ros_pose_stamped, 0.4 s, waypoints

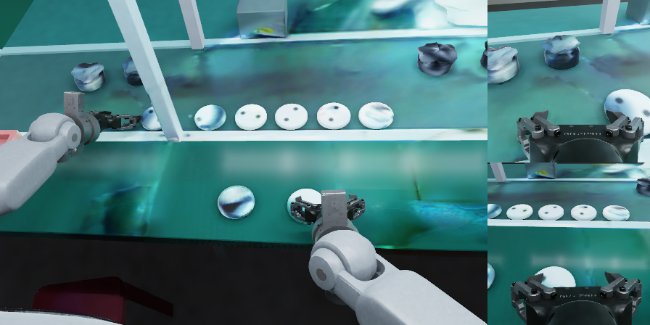R 501 -225 47, 79 5 -61, 7 -100 0, 101. L 781 323 6, 78 -12 -62, -16 -99 -1, 95. Camera 1 -200 855, 58 16 -80, 10 -99 -12
right_pose: {position: {x: 0.5013, y: -0.2252, z: 0.0471}, orientation: {x: -0.898, y: -0.032, z: -0.439, w: 0.015}}
right_gripper: {position: 0.1005}
left_pose: {position: {x: 0.7807, y: 0.3234, z: 0.0059}, orientation: {x: 0.896, y: -0.075, z: 0.437, w: 0.029}}
left_gripper: {position: 0.0948}

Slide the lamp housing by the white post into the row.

right_pose: {position: {x: 0.4493, y: -0.1890, z: 0.0464}, orientation: {x: -0.899, y: -0.037, z: -0.435, w: 0.022}}
right_gripper: {position: 0.1015}
left_pose: {position: {x: 0.7803, y: 0.2782, z: 0.0054}, orientation: {x: 0.896, y: -0.076, z: 0.437, w: 0.035}}
left_gripper: {position: 0.0961}
